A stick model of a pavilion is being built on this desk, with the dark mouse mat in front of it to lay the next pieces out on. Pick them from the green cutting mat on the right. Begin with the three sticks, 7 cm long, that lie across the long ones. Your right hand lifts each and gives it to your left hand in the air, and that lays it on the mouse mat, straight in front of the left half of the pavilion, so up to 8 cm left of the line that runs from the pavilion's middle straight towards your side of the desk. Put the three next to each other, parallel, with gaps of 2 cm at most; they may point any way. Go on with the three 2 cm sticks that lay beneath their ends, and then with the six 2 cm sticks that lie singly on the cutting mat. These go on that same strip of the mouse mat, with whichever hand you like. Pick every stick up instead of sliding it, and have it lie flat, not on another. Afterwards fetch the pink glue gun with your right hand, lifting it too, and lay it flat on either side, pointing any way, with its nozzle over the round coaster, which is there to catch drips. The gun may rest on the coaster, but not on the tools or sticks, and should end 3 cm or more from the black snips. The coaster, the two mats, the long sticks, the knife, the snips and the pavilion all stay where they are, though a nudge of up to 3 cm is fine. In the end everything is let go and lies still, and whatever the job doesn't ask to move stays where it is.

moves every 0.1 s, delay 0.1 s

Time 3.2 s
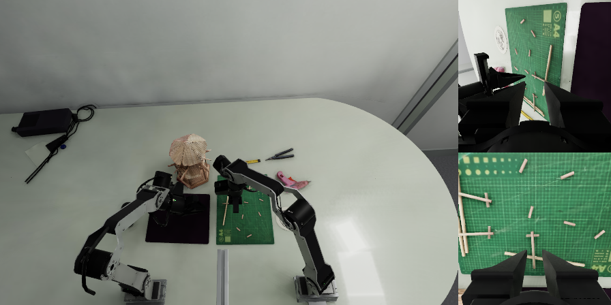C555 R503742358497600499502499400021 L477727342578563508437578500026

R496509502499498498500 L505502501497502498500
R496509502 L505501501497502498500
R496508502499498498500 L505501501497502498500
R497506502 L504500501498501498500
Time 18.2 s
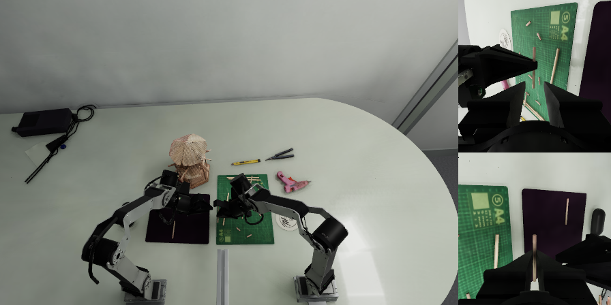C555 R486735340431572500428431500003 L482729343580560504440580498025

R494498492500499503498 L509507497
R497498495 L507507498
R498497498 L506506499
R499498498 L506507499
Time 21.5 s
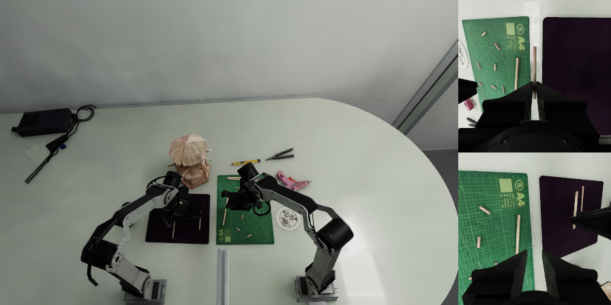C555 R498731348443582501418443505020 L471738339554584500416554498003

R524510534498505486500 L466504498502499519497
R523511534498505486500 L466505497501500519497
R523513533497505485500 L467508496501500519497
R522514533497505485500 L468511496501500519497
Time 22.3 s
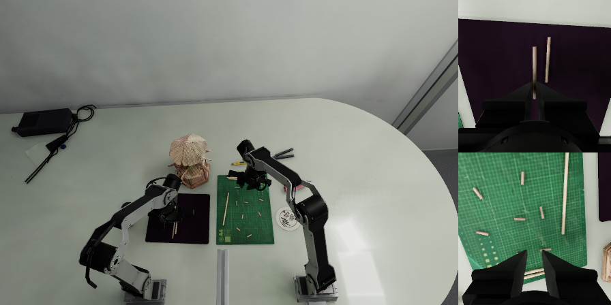C555 R514739371478598503404478517020 L447746337504600502400505497003

R513512517498503491500 L498517498
R512512518498503491500 L497517497499500503497
R509510511498502494500 L498512496499500503497
R506510508499502496500 L499506497
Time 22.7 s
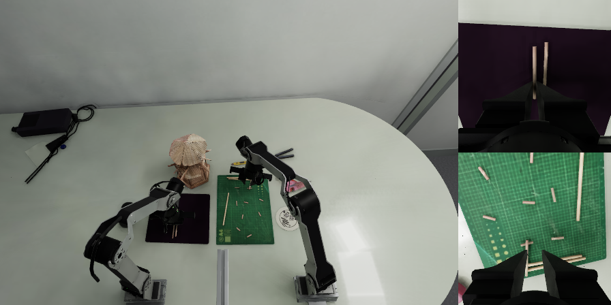C555 R517742377489599502403488519020 L447752337501600502400501498003

R506510507499502496500 L499503498
R506510507499502496500 L499501499
R506509506499501496500
R506508504499501497500
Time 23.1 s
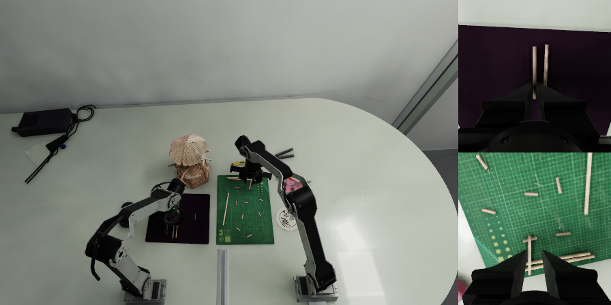C555 R518745380493600501402493521020 L447752336501600502400501498003

R505507504499501497500
R505507505499502497500
R504507505499502497500
R504505503
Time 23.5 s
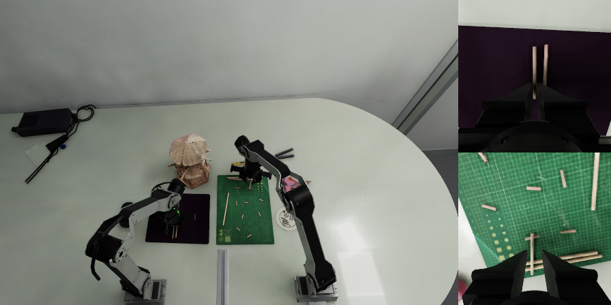C555 R519748381496600501402496522020 L447753336500600502400500498003

R503502501
R503500500
R502500500
R503500500
R502500500
R502500500
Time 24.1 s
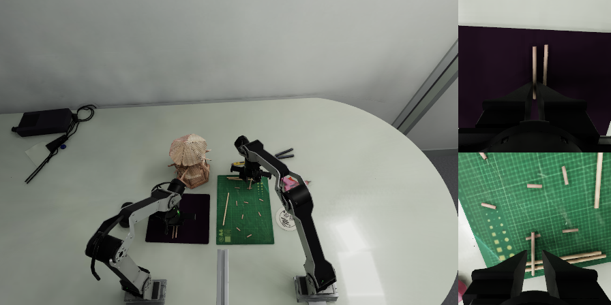C555 R520749382497600500403497522020 L447753336500600502400500498003

hold
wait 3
R500506500 L500500500500500500514
R500513501 L500500500500500500509
R500513501 L500500500500500500505
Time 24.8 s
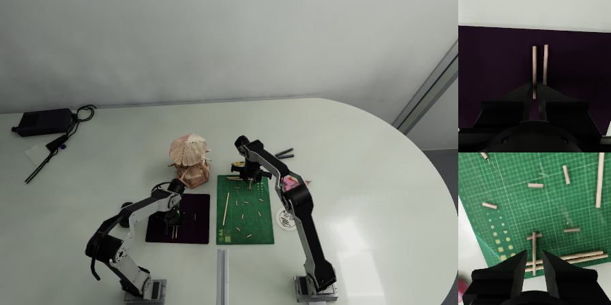C555 R520749382498600501403497523020 L447753336500600502400500498009

R501512499
R501507500500499500481
R500503501501499500481
R500502501501500500492
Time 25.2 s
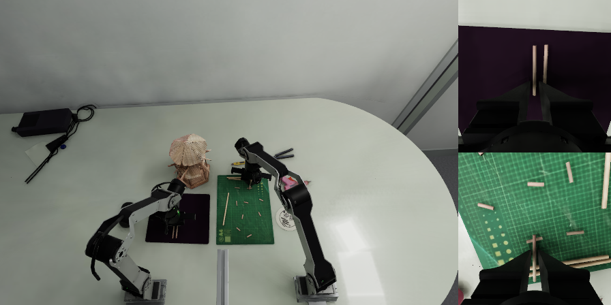C555 R520752382498600500403498523006 L447753336500600502400500498012

hold
hold
hold
R500495500 L500496500
R500489500 L500491500
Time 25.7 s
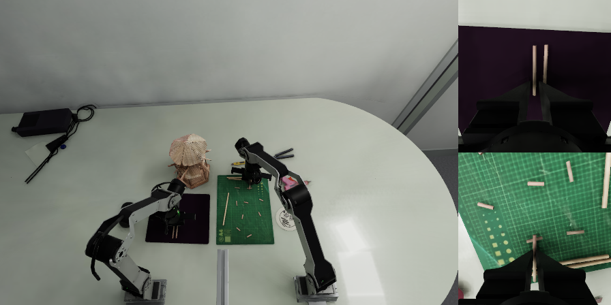C555 R521752382498600501403498523003 L447753336500600501400500498012

R495481495500498504499 L502482501500500498500
R491473490501497508499 L506475504501500495500
R484472482502496512499 L512471508502500488500
R480475475503496513499 L516471508502500482500
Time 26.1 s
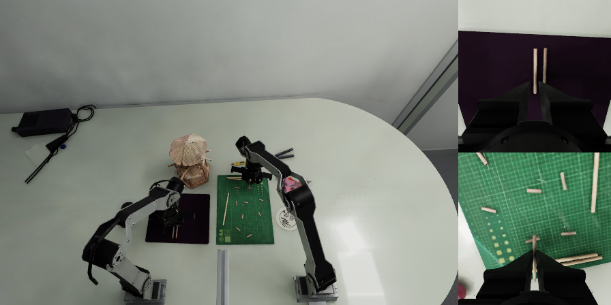C555 R519747380492600501403492521003 L448747335503600499400503498012

R478480471503496514499 L516473509501499480514
R475483468502495514499 L517475509501498481514
R475486467502495514499 L518477510501498481508
R475487467502495514499 L520478509501499481500
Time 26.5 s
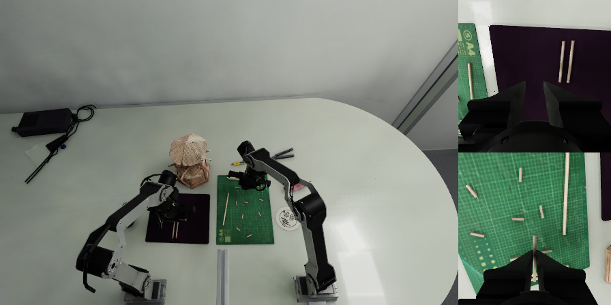C555 R511741370473596502405473516003 L456738337529596499404529498025

R475488466502495514499 L521480508501499481500
R475489466502495514499 L522482508501500481500
R475490466502495514499 L523485509502500480500
R475491466502495514499 L524487509502499480500
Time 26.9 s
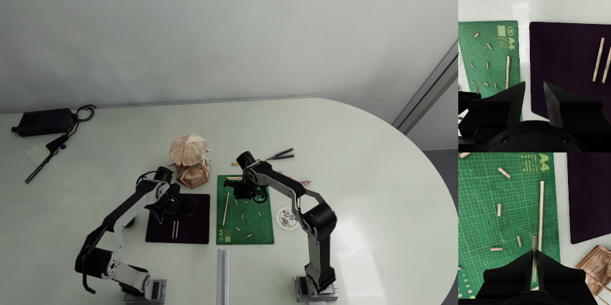C555 R503738358455589503411455511003 L465731339553585500415553498025

R474492466502495514499 L525493507501499481500
R473493466502495513499 L526498504499499482500
R474493467502495513499 L525504501499500485500
R477494470501495511499 L523507499499501488500
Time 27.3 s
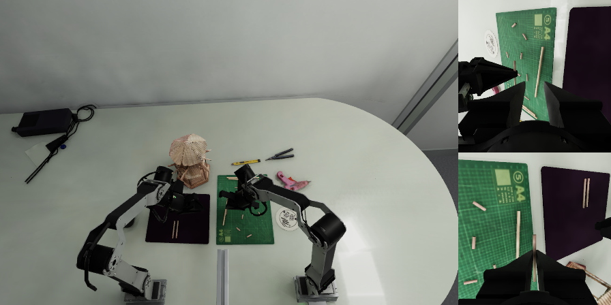C555 R495736349441581503419441506003 L474727343571570503430571498025

R482495476501496509499 L519508498499501491500
R484496483501496507499 L516509498499501495500
R486497487500497506499 L514509497
R488497490500498505499 L513508497
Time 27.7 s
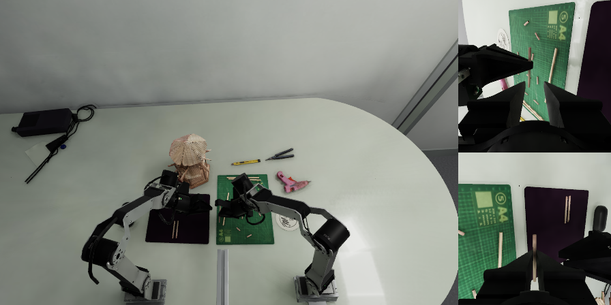C555 R487735340431572501428431501003 L482730343579561504439580497025

R491498491500498504499 L511507498
R493498492500498503499 L509505498
R495498495 L507505498
R497498496 L507505499
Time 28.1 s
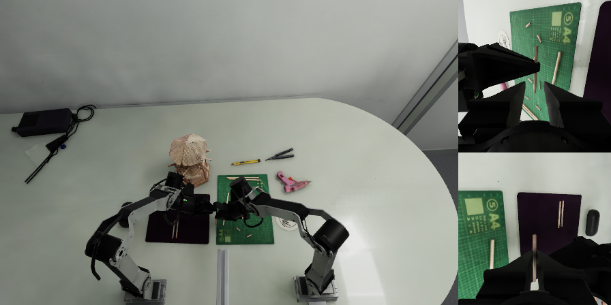C555 R485735338428569501431428500003 L485732343580560503440580497025

R498498497 L507505499
R498498497 L507505499
R498498498 L504504499
R498498498 L502502499
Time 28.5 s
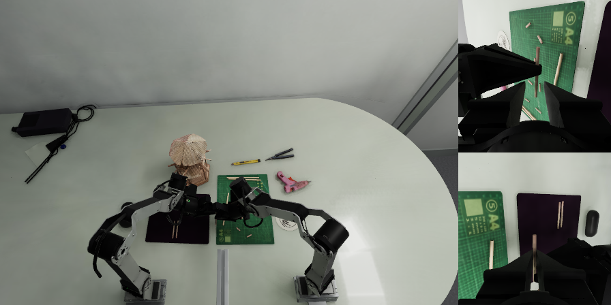C555 R485735338428569500431428500003 L488734343580560503440580498025

R499498498
R499499499
hold
hold
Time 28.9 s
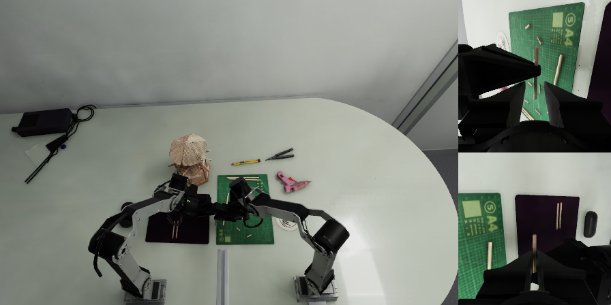C555 R484734337427569500431427500003 L488734343580560502440580498025

hold
L500500500500500500474
L500500500500500500474
L500500500500500500488
hold
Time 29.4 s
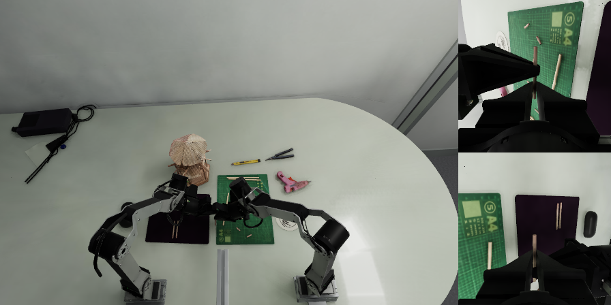C555 R484734337427569500431427500003 L488734343580560503440580498003

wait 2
R500500500500500500518
R500500500500500500518
R500500500500500500513
hold
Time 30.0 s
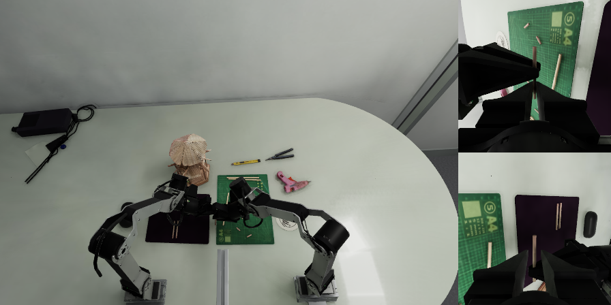C555 R484734337427569500431427500019 L488734343580560503440580498003

hold
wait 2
R508494502500500498500 L491500500500500504497
R515489503500500496500 L482501499500500508497
R522489510501499489500 L473502500501500514497
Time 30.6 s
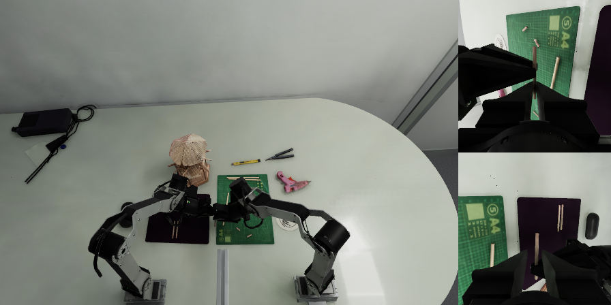C555 R486734336429571498429429500019 L487735341578563500437578497003

R525490519502499485500 L468501503502499518497
R523497525501500483500 L467500502502499520497
R521504527501500482500 L467500500502499519497
R519512527501499481500 L468501499502499519497
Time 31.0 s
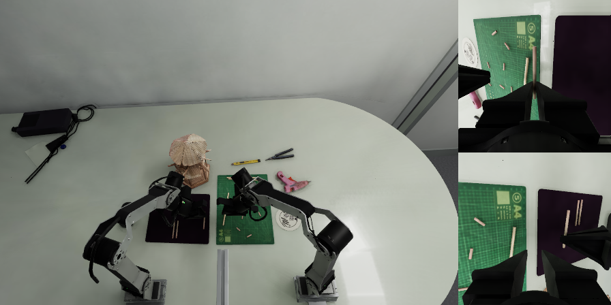C555 R494732342445583498417445497019 L475738340560580500420560497003

R517515526500499481500 L468503499502499519497
R515518525499499481500 L468504498502500519497
R514520524499499481500 L468506497501500520497
R513524522500499481500 L469508497501500520497
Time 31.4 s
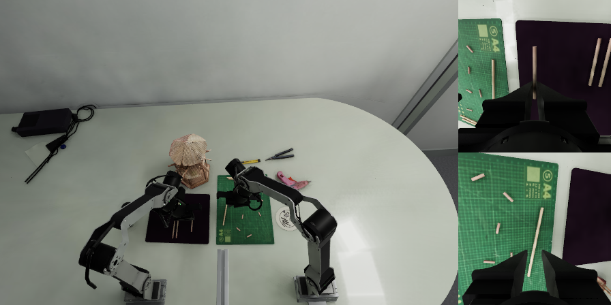C555 R500737351468595499405468495019 L463740338536593501407536497003

R512525520500498482500 L472510496501501519497
R507518512499498488500 L483507497500501512497
R505517508498499491500 L489510496500501510497
R504517505499499491500 L489514497500501511497
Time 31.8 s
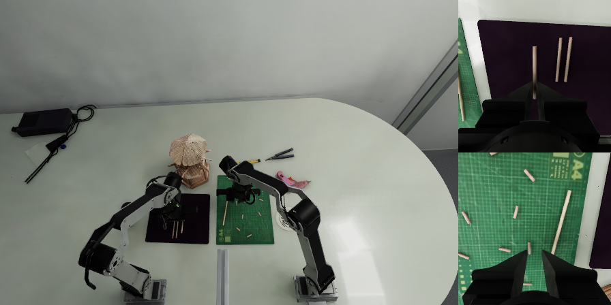C555 R504744358487599500401487494019 L454743338516599502401516497003

R503517505500499491500 L490516495499501512497
R503514502499499493500 L493513496499500509497
R502508501499499496500 L497511497499501505497
R501503501 L498510498499501503497
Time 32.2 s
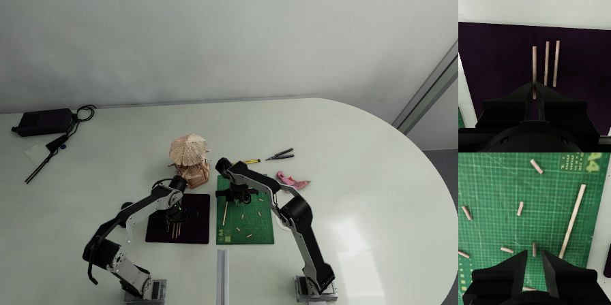C555 R505749359496600500400496493019 L451748337504600502400504497003

L497510498
L497510498
L497510498500500503497
L497510498500500503497
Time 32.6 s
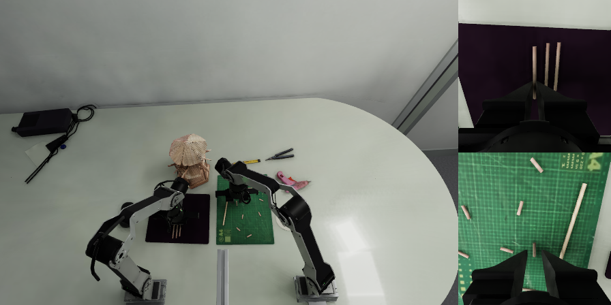C555 R505750360497600500400497493019 L451751337502600502400502498003

L498507498
L498504498
L498502499
L498501499
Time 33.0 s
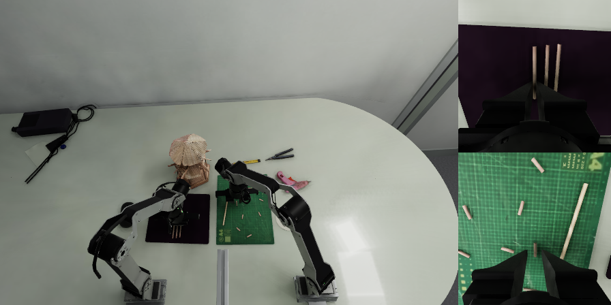C555 R505750360498600500400498493019 L451753336501600502400501498003

L498501499
L498501499
hold
hold
hold
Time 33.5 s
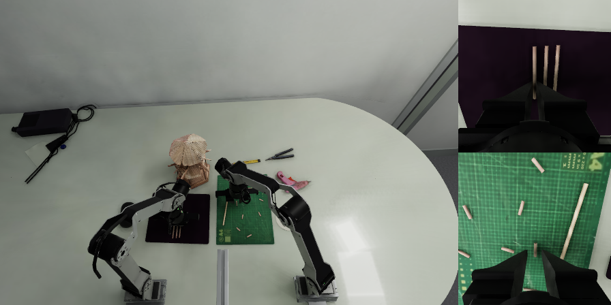C555 R505750360498600500400498493019 L450753336500600502400500498003

hold
R500504500 L499500500500500500514
R500508500 L499500500500500500509
R500510500 L500500500500500500505
R500509500
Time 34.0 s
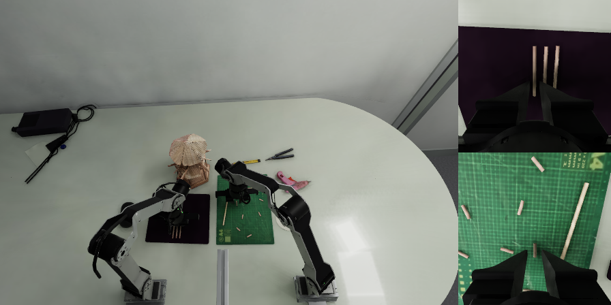C555 R505751360498600500400498493019 L450753336500600501400500498012

R501506499500500500481
R501503499500500500481
R500502500500500500492
hold
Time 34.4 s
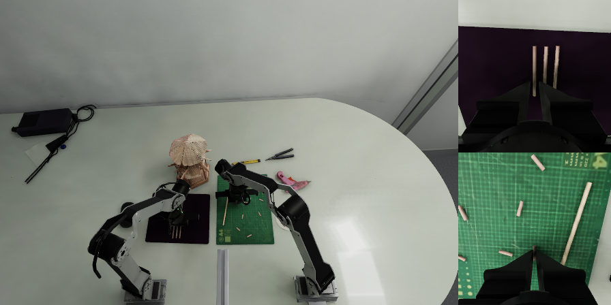C555 R505752360498600500400498493003 L450753336500600501400500498012

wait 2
R500495500 L500495501
R500489500 L500491501
R492481499502501503499 L495482499
R483476500503501505499 L491473501
R471477499505502508499 L482472500
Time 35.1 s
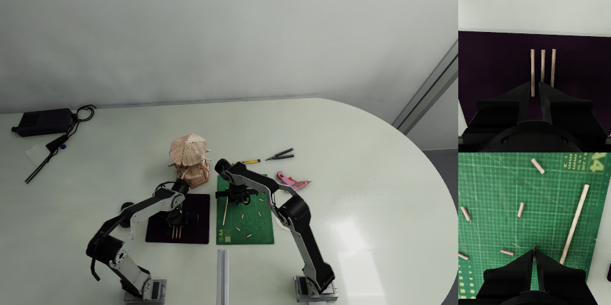C555 R504750359497600500400497493003 L449750335499600499400499499012

R463481498506502510499 L474474501
R459487496506501511499 L468479498
R458489496506501511499 L465482497501497500500
R458491496506501511499 L463485496501497500500
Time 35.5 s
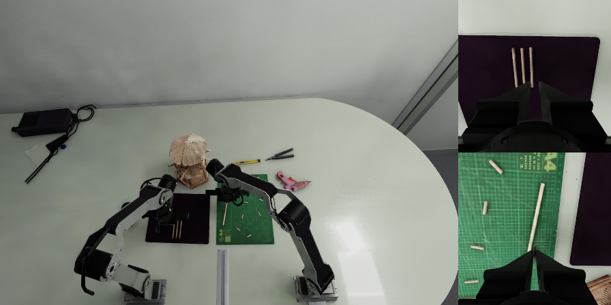C555 R494745359487599506401487495003 L442742334500600500400500501012

R458492496506501511499 L462487496501497500500
R458494495505501511499 L461489495501496500500
R458495494505501510499 L461490494500496500500
R459498494505501510498 L461491493500496500500
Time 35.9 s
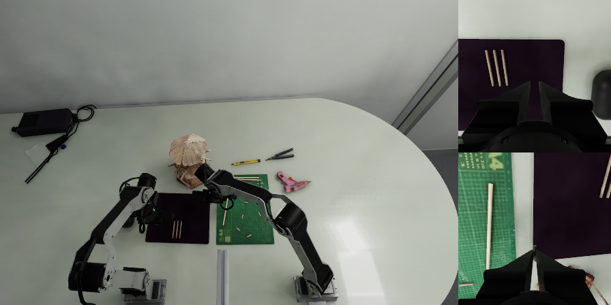C555 R479742358473595514404473496003 L430737332500600501400500501012

R459499494505501509498 L460492493500496500500
R460501495503500505498 L460493493501496500500
R460502495 L460493493500496500500
R459505495 L460493493500496500500
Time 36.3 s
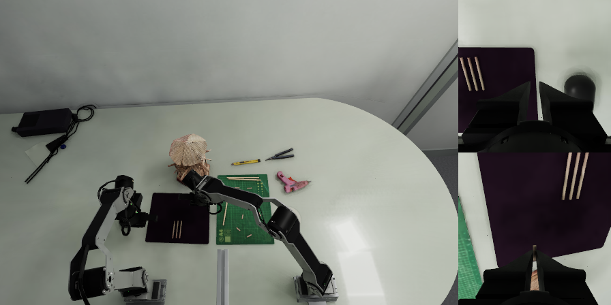C555 R462741356463590521407463495003 L415735329500600500400500502012

R461508494 L460494494501496500500
R474507495 L473496495500495500500
R479510496 L477497494500495500500
R482512498 L478498495
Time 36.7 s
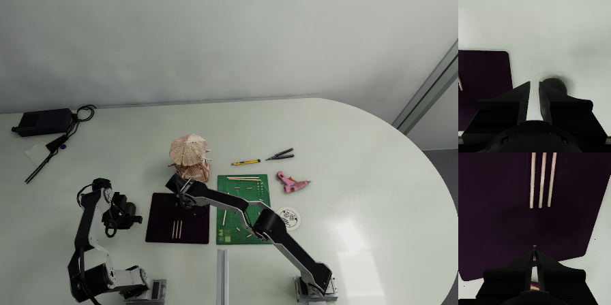C555 R450743354462590521408462494003 L404733327500600501400500500012

R482513499 L477498495
R488511497 L483498496
R493510497 L486500497
R497509499 L487500497
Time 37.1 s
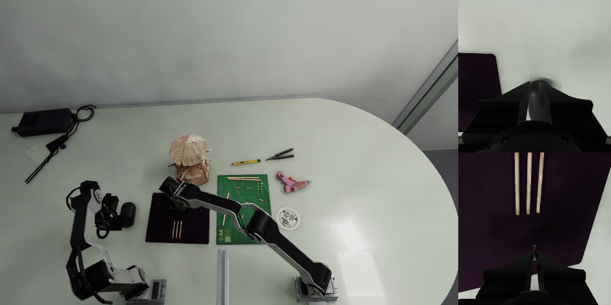C555 R444747353462590520407463494003 L397733326500600501400500499012

R498508500 L488501497
R499507500 L489500498
R498505500 L490500498
R498505500 L490500499
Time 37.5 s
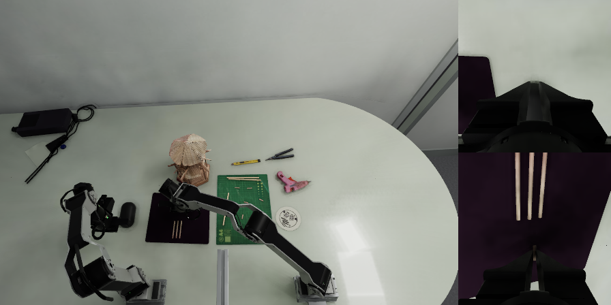C555 R444750353463591520407463494003 L394733324500600501400500499012

R499506500 L490500499
R499505500 L491500500
R499502500 L495500500
L497500500
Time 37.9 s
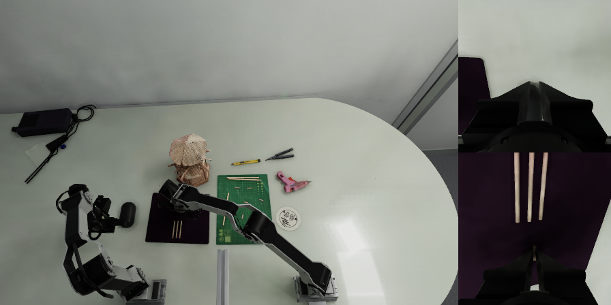C555 R443751353462590520407463494003 L391733324500600501400500498012

hold
hold
hold
hold
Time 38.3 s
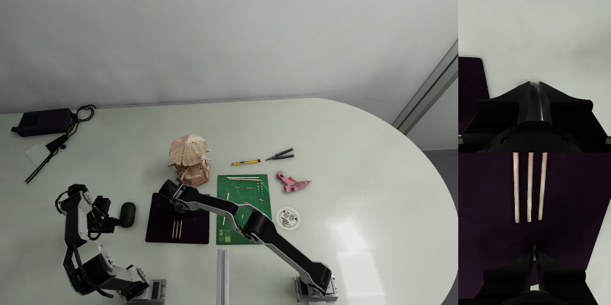C555 R443751353462590520407463494003 L391733324500600501400500498012

hold
R500501500499500500514
R500501500499500500510
R501501500500500500507
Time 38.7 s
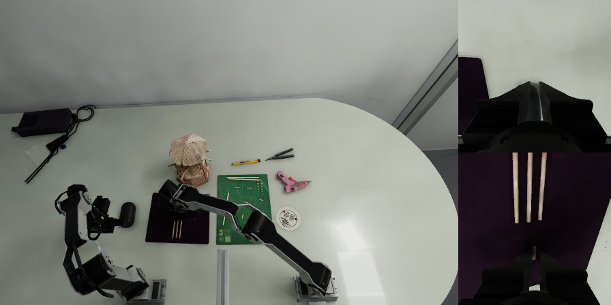C555 R443752353462590520407463495005 L391733324500600501400500498012

R502501500
R502501500
R502501500
R502496500
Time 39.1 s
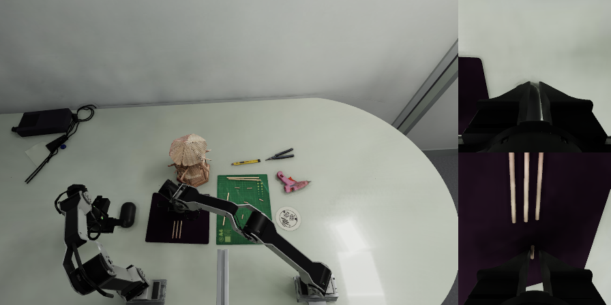C555 R442751353461590520408462494012 L391733324500600501400500498012

R501491500
R509484499500498499500
R516476499500496499500
R524474499501489498500
R530476502502483497500
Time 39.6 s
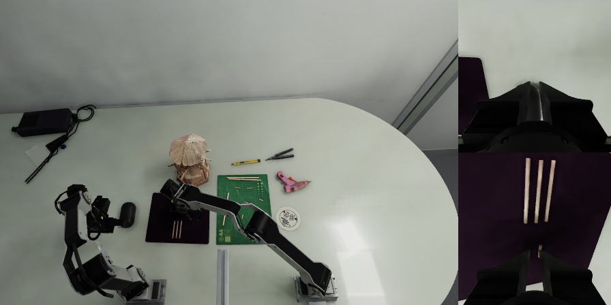C555 R447748351464592518407466490012 L391733324500600501400500498012

R536482505501482496508
R538485506501482495508
R537487509501482495505
R536488509501482496500
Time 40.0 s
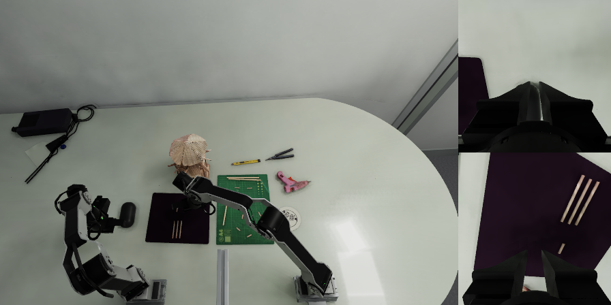C555 R460744352468594510411473464020 L391733324500600501400500498012

R536490512501483496500
R537491513501483495500
R535492515501483495500
R534493517501482496500
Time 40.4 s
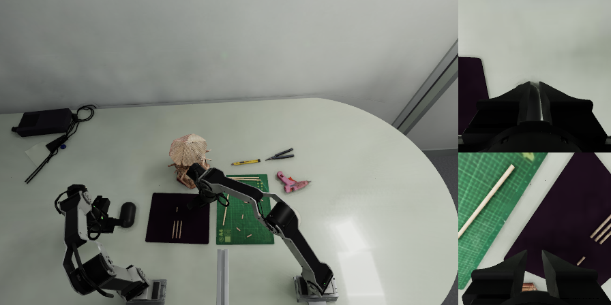C555 R473743355474597503422481440020 L391733324500600501400500498012

R534494519502482496500
R534494521502483496500
R532495522502483495500
R532497524502483495500
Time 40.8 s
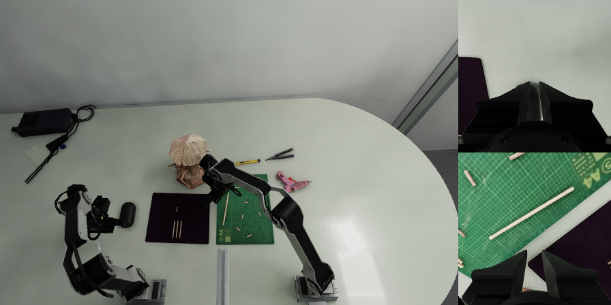C555 R485743360481598498438486423020 L391733324500600501400500498012

R529499527502483495500
R529501527501483495500
R517500520501490497500
R515500519501492498500
